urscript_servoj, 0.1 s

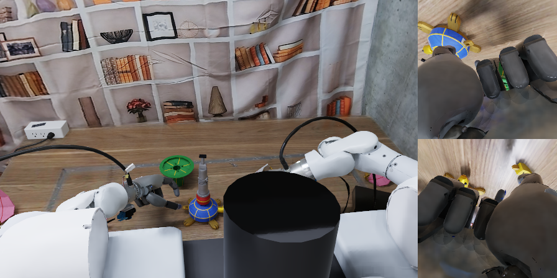R joints -27 -55 -42 -89 -45 62 17, 398 -124 64, -13 7 -99, -42 -91 -1, 30, tips -32 -153 227, -29 -190 228, -7 -148 128, 12 -151 122, 32 -151 116. L joints 50 56 35 -114 14 18 -13, 504 97 71, -4 -57 -82, 99 11 -12, 44, tips -45 142 233, -45 195 233, -12 147 136, 10 150 133, 29 151 125. Camera -204 71 813, 80 -8 -59, -10 -99 0
servoj([-0.4682, -0.9652, -0.7330, -1.5584, -0.7789, 1.0768, 0.2964]) # right
rq_move(177) # right
set_thumb([-0.032, -0.153, 0.227]) # right
set_index([-0.029, -0.190, 0.228]) # right
set_middle([-0.007, -0.148, 0.128]) # right
set_ring([0.012, -0.151, 0.122]) # right
set_little([0.032, -0.151, 0.116]) # right
servoj([0.8653, 0.9798, 0.6053, -1.9900, 0.2358, 0.3130, -0.2238]) # left
rq_move(140) # left
set_thumb([-0.045, 0.142, 0.233]) # left
set_index([-0.045, 0.195, 0.233]) # left
set_middle([-0.012, 0.147, 0.136]) # left
set_ring([0.010, 0.150, 0.133]) # left
set_little([0.029, 0.151, 0.125]) # left

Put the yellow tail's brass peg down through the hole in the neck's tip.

servoj([-0.5045, -0.9309, -0.7338, -1.5205, -0.8751, 1.0719, 0.2241]) # right
rq_move(180) # right
rq_move(133) # left
set_thumb([-0.044, 0.143, 0.232]) # left
